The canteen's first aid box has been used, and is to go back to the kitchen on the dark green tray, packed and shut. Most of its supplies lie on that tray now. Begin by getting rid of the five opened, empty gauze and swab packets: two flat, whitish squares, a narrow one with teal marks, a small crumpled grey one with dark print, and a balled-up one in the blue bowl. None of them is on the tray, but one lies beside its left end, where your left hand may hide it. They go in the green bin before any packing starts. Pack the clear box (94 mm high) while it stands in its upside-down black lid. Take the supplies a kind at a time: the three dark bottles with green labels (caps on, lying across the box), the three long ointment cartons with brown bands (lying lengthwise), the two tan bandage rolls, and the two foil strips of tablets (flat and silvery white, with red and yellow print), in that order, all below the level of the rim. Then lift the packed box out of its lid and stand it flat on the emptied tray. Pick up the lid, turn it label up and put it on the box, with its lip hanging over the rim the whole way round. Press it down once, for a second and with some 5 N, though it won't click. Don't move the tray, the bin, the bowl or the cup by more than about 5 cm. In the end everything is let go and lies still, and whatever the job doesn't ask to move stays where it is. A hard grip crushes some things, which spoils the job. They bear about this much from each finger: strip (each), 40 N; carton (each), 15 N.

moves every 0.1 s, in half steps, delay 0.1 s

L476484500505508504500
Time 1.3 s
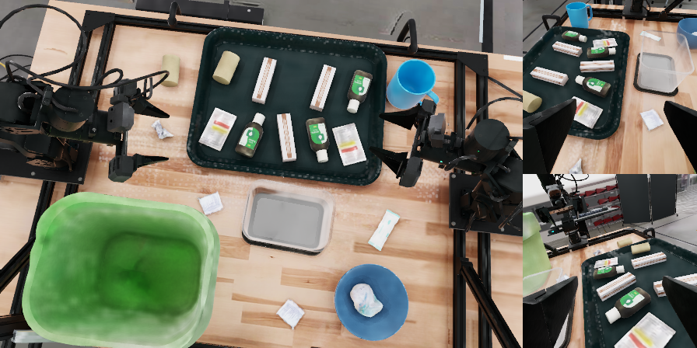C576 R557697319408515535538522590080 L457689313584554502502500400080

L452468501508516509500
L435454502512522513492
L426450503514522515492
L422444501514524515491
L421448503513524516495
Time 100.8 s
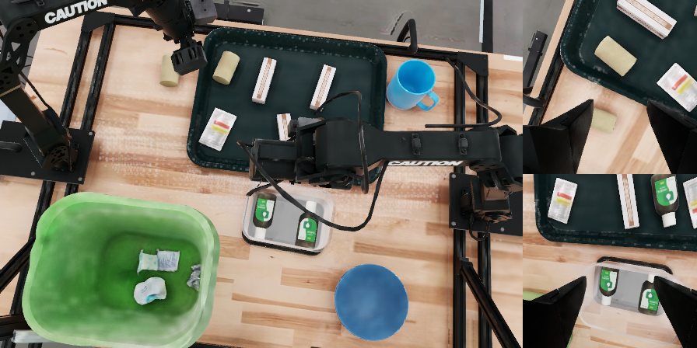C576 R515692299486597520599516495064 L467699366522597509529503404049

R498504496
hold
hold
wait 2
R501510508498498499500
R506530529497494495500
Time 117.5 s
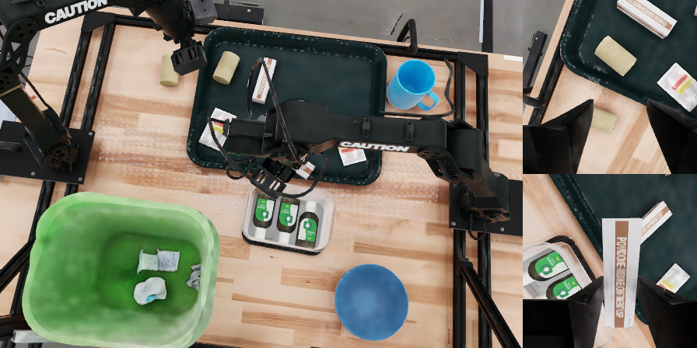C576 R514704304504598519553482583030 L467699366521597509529503404048

R486506412508442494500
R493504449505466497500
R497502482501488498500
hold
hold
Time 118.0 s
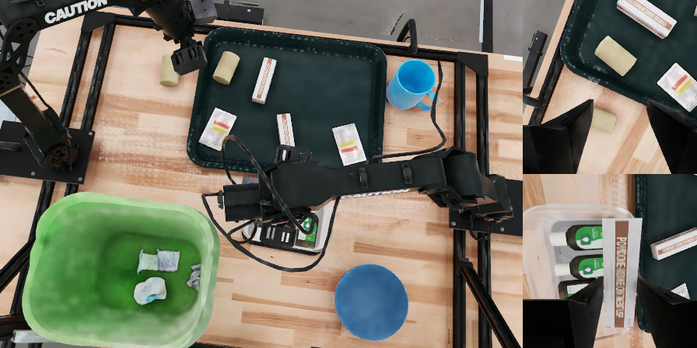C576 R512705288500597524521477595030 L467699366522597509529503404048

hold
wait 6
R500508497
R500518500
R500522500
R500522500501500498500
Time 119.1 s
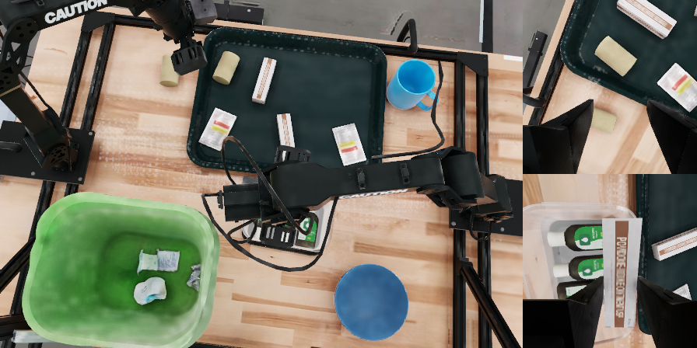C576 R512708288500597524521477595030 L467699366522597509529503404048

R500520500
R500524500
R500524500500500497500
R500522500
R500522500
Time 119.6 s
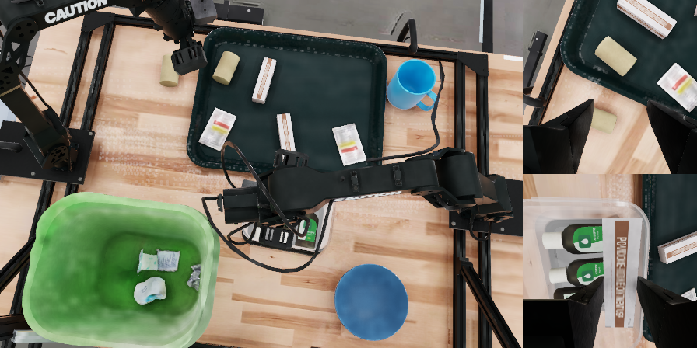C576 R512713288501597524521476595030 L467699366522597509529503404048

R500524500
R500524500
R498522499
R498522499500500497500
R500522500
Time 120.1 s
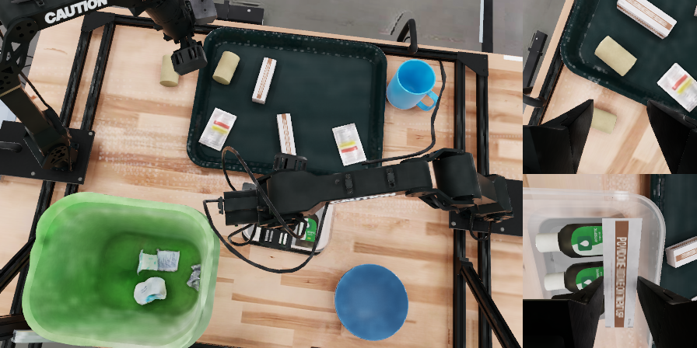C576 R512719288502597524521476595030 L467699366522597509529503404048

R500524500
R500524500
R500522500
R500522500
R500516500500500497514
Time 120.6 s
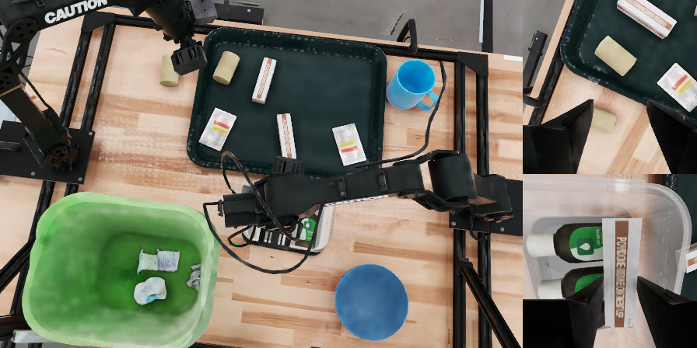C576 R512724288503597524520476595030 L467699366522597509529503404048

R498504499498500499507
hold
hold
hold
hold
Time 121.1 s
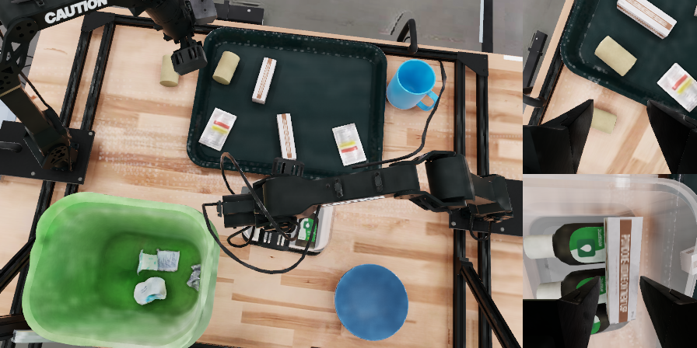C576 R511725288504597523520477595037 L467699366522597509529503404048

hold
R502470501
R502440501
R504416511500502503500
R506412521499506504500
R508426549499516510515
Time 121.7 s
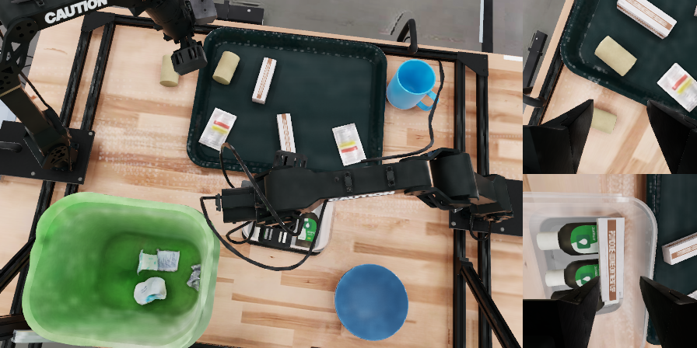C576 R512714290503597523522477595037 L467699366522597509529503404048

R509438569497524513515
R506468548498518509510
R503488515499506504500
R501500496
R498500499
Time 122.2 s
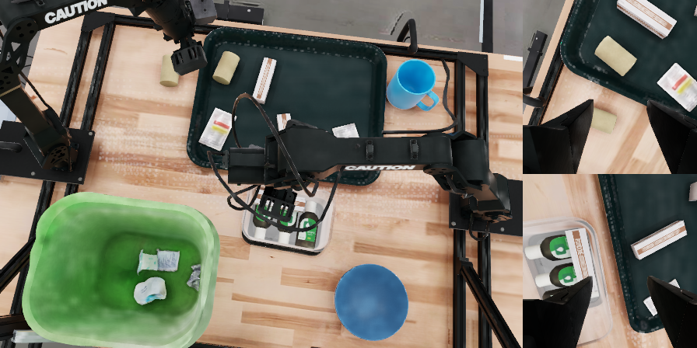C576 R513703299499598522533480592051 L467699366521597509529503404048

hold
hold
hold
hold
R500504503498506499500
R498514517496518502500
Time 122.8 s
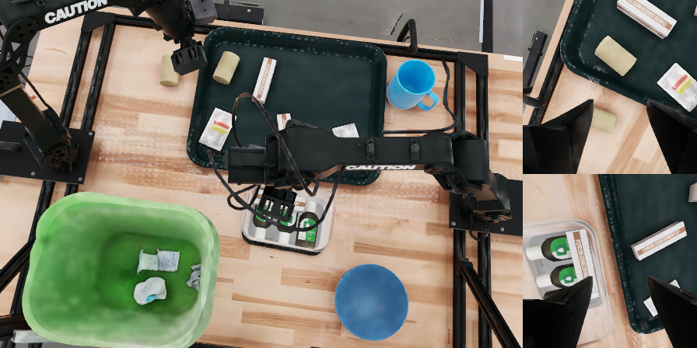C576 R513703299499598522534480592051 L467699366521597509529503404048

R497526534493538505500
R497536550491554508500
R500544561487568509500
R503550566484576510500
R505552571485578508500
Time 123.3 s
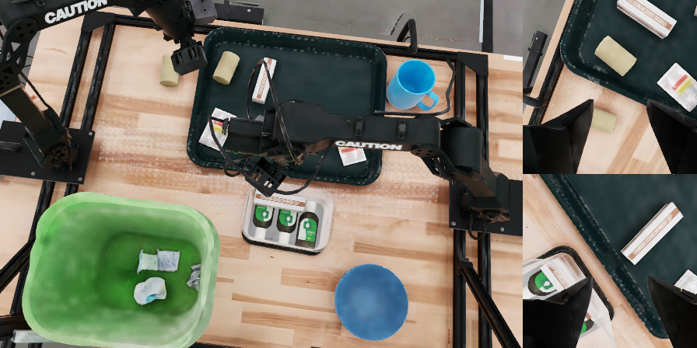C576 R512711310501599514569489571051 L467699366521597509529503404048

R509552569485578508500
R512548566486572507500
R511542557488562505500
R510530543490548502500
R506518524494530500500
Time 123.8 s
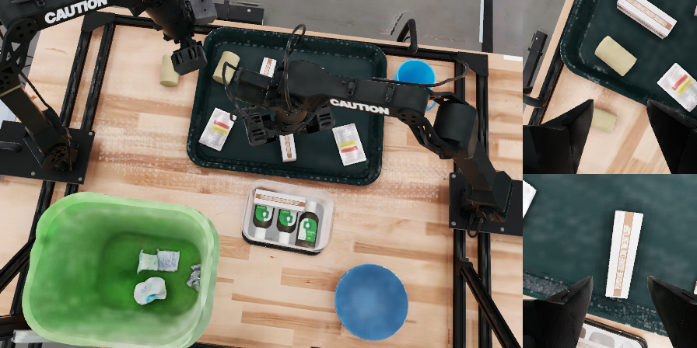C576 R515723327501600502598499518051 L467699366521597509529503404048

R503508508497512500500
hold
hold
hold
hold
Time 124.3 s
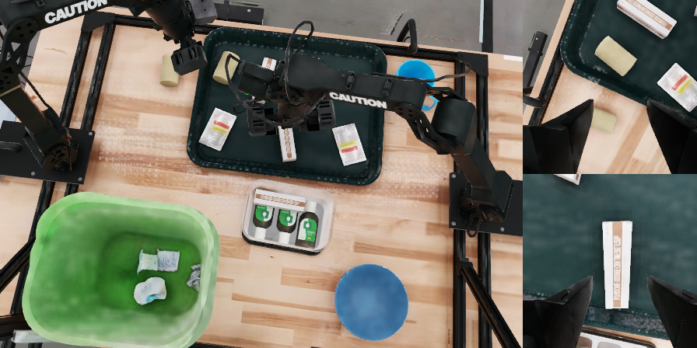C576 R516725329501600500600499509051 L467699366522597509529503404048

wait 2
R497506500
R497516500
R498522499
R500524497
R500524497
R498522499
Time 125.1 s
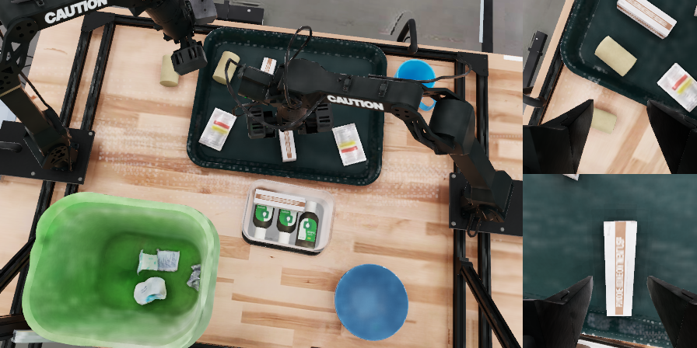C576 R515728329501600500600499510051 L467699366522597509529503404048

R500522500
R500522500
R501514498500498500495
R500504500500498500495
R500500500501500498494
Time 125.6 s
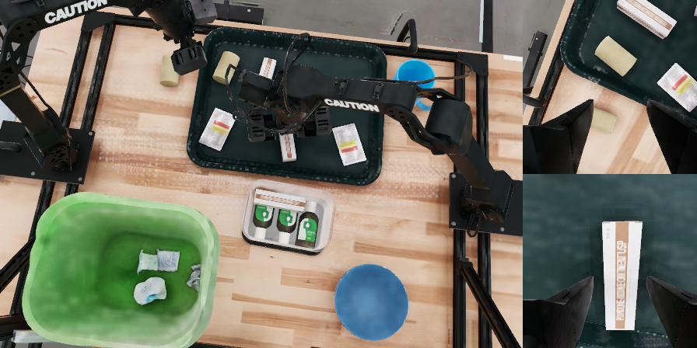C576 R515733329501600500600499510049 L467699366522597509529503404048

R500500500501500498494
R500502500500500500494
R502504501500500500494
R500500500500500500494
R501500498500500500494
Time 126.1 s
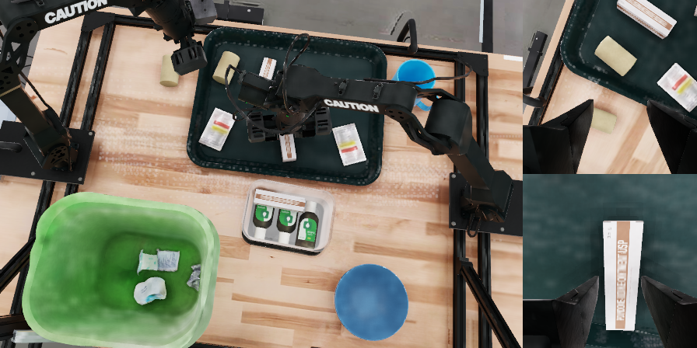C576 R515733329501600500599499510039 L467699366522597509529503404048

R500498500500500500494
R500500500500500500494
R500500500500500500494
R500502497500500500494
hold
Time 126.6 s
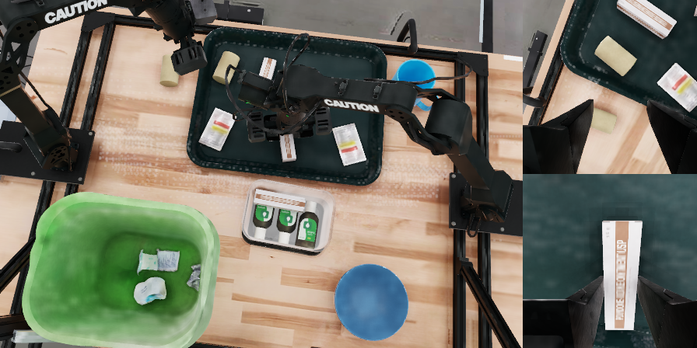C576 R515733329501600500599499510030 L467699366522597509529503404048

hold
hold
R503470500500500500507
R504440498
R523428491499490502500
R544432483497478503500
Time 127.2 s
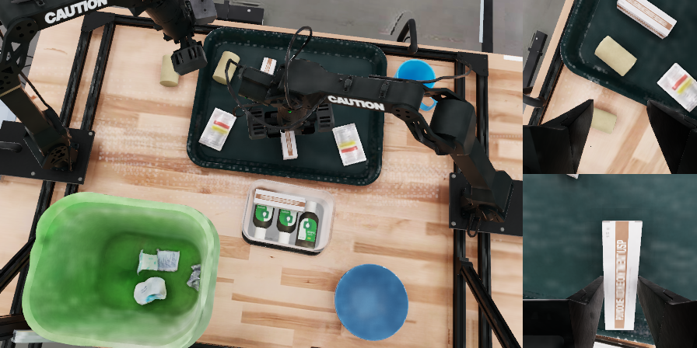C576 R516726328501600500599499511029 L467699366521597509529503404048

R561444476495470503500
R569448472495468503500
R571450469495468503500
R571452469495468503500
R541472483497480503500
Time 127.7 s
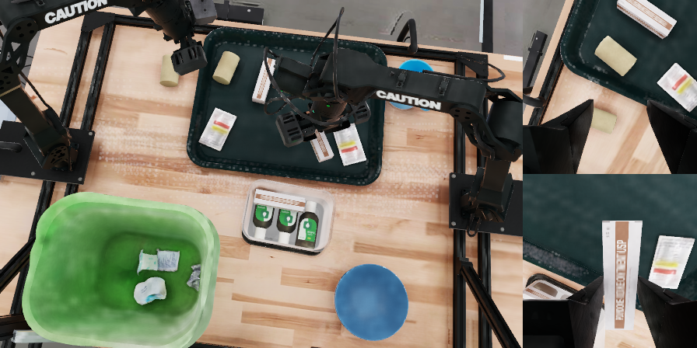C576 R532711322499600495594503535029 L467699366521597509529503404048

R515490495499494502500
hold
hold
hold
R487498491499492502500
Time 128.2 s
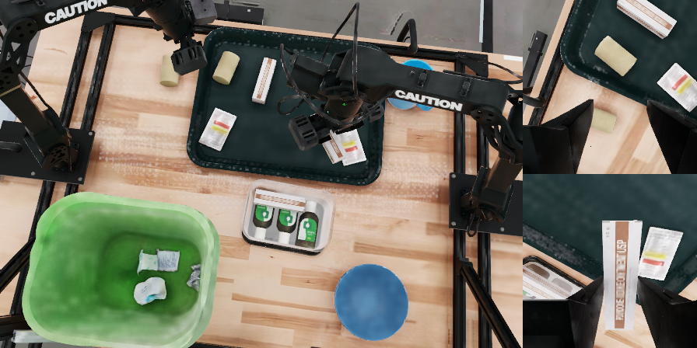C576 R535708320498600494591505540029 L467699366521597509529503404048

R460494463496472505500
R427490426494446510500
R407490388488426514500
R403488358486416517500
R412488342486412517500
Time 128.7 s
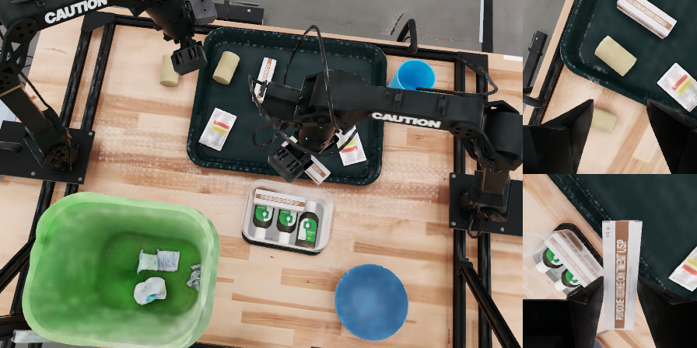C576 R521707303494599487568514572029 L467699366521597509529503404048

R432492346488420516500
R455496369488436514500
R474496417492460509500
R490498465496484505500
R498500496
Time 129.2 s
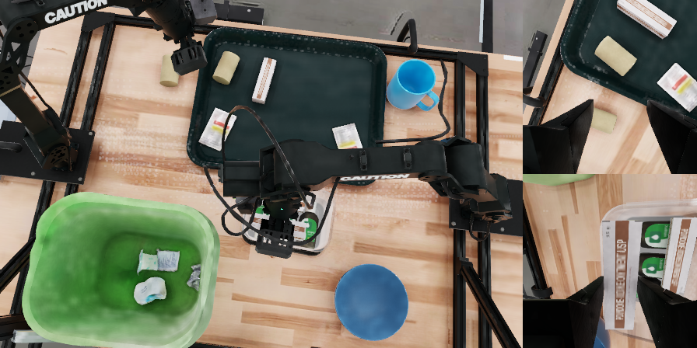C576 R508705273494596473519527594029 L467699366521597509529503404048

hold
hold
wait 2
R500508500
R500516500
R498522499
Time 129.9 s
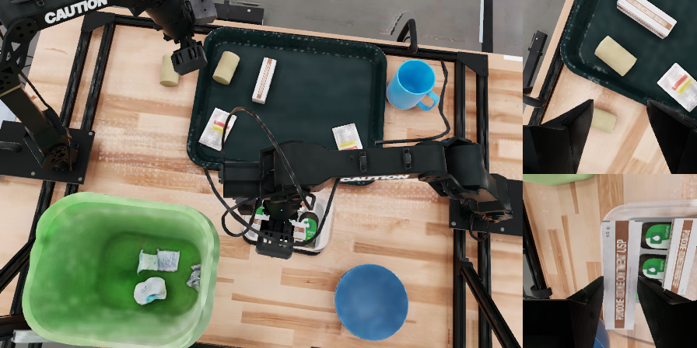C576 R508707273494596473519527594029 L467699366522597509529503404048

R500524500
R500522500
R500524500
R497522500
R497522500
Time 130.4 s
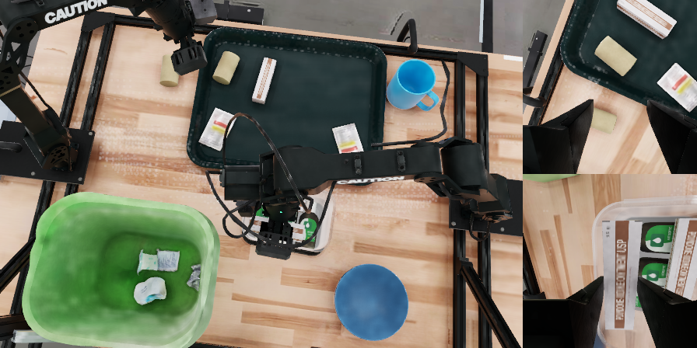C576 R508712273494596473519527594029 L467699366522597509529503404048

R500522500
R500526500
R500526500
R497522500
R500522500
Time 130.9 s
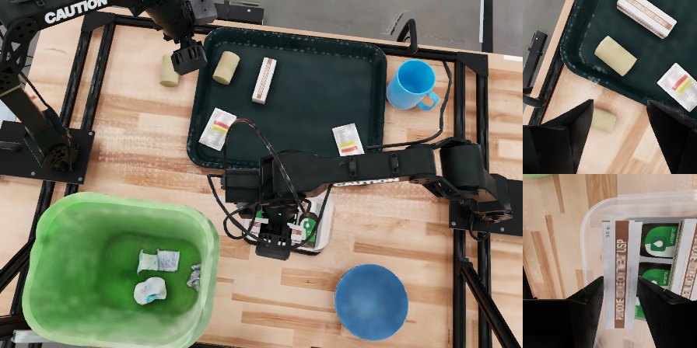C576 R508718273494596473519527594029 L467699366522597509529503404048

R500524500
R500524500
R498524499
R500514497501498498514
R500508500501500498507
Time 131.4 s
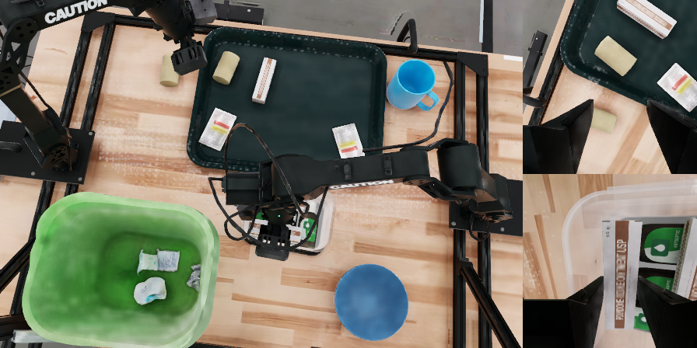C576 R508723273494596473519527594031 L467699366522597509529503404048

hold
hold
hold
hold
hold
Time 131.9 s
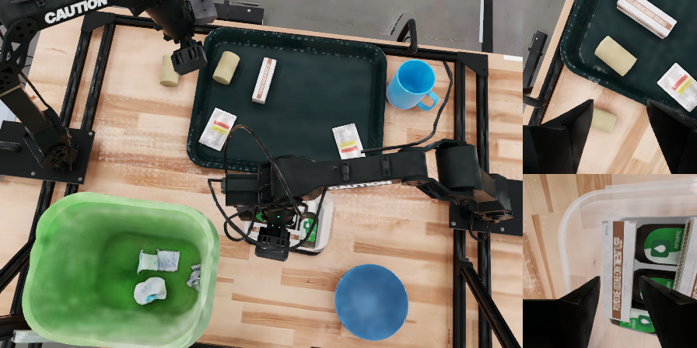C576 R508723273494596474519527594037 L467699366522597509529503404048

R503474500
R501444498
R500420500
R502410501
R503408500500498500537
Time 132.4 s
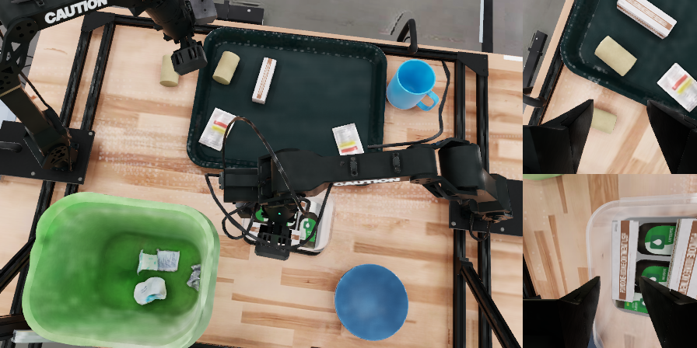C576 R508712273494596474519527594037 L467699366522597509529503404048

R503406500500498500537
R502444501499500502525
R500484500500500500507
hold
hold
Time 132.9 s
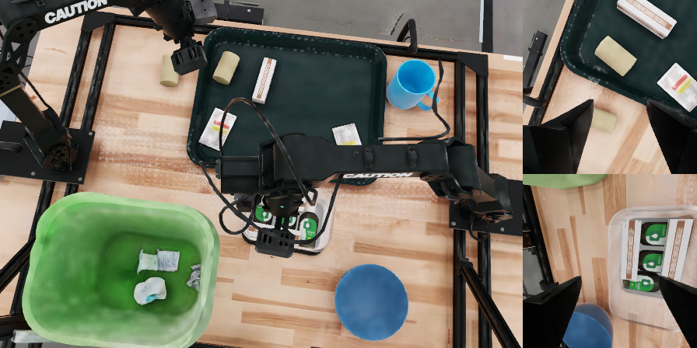C576 R508698273494596474519527594073 L467699366522597509529503404048

hold
hold
R504496514500504500500
R514496551501516498500
R530492600503532497500
R553492638504546495500
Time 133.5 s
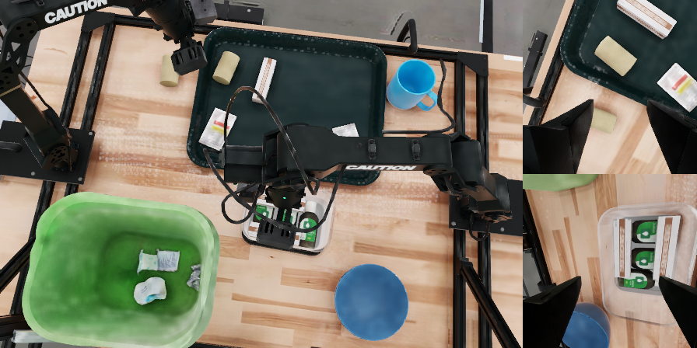C576 R510698279493596474526526593073 L467699366522597509529503404048

R580494659504558493500
R608498665504566490500
R633504655504570490500
R652508634504570490500
R655516605504568490500
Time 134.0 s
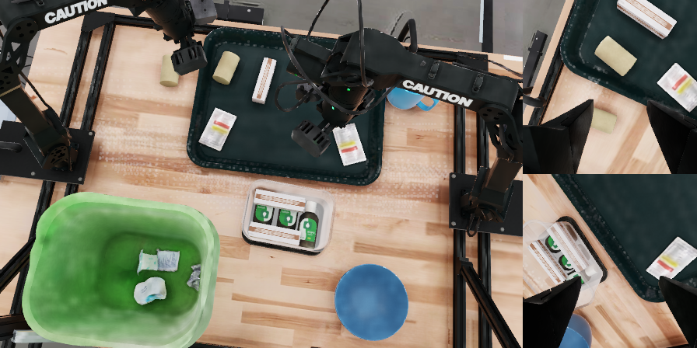C576 R535697318489598483572520567073 L467699366522597509529503404048

R647520574501562490500
R625520548499552492500
R597516528500540494500
R559512511500524497500
R523506504501508498500
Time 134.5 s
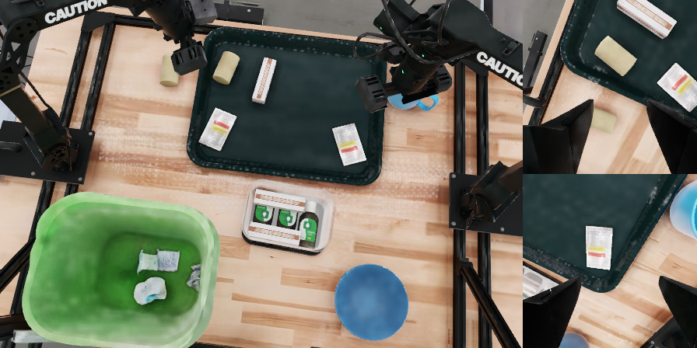C576 R566700334490599489595513529073 L467699366522597509529503404048

hold
hold
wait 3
L503502500498498499500
L511502502498492499500
L520506504496484502500
